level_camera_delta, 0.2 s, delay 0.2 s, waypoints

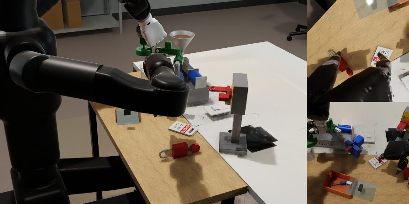R 20 645 1130, -4 100 -5, 27 5 96, 74, tips 16 72 173, 16 158 188, 6 91 124, -9 97 116, -31 110 118. L -36 533 1478, -30 47 83, 69 71 -15, 32, tips -12 94 163, -12 149 170, -3 111 116, 11 112 111, 34 113 109. Camera 768, 0 48 88, 100 0 0

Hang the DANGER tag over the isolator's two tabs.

R528532535493513483505t500500500i500499500 L500500500500500499468i500500500
